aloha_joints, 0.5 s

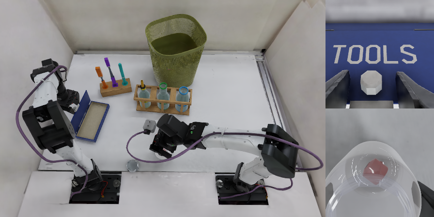R joints 65 85 53 -20 -5 -7, 141 26 86, 17 59 -79, 96 -28 0, 71. L joints 23 102 86 -68 -8 -55, 309 428 117, 4 17 -99, 98 -21 0, 40. Camera -167 14 940, 50 1 -87, 0 -100 -1
[0.394, 1.778, 1.501, -1.182, -0.135, -0.957, 0.44, 1.132, 1.482, 0.927, -0.347, -0.086, -0.123, 0.79]

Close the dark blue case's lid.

[0.393, 1.777, 1.499, -1.181, -0.136, -0.949, 0.15, 1.132, 1.482, 0.927, -0.348, -0.086, -0.123, 0.74]
